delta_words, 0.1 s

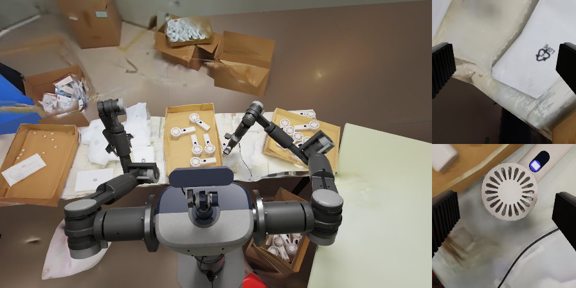R 73 1225 665, -21 97 12, 50 0 87, 69. L -471 1175 621, -2 100 -6, 73 6 68, 74. Camera 1318, 0 87 49, 100 0 0

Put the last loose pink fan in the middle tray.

R left 1 down 4 away 2 tipaway 0 open 2 L right 0 tipaway 0
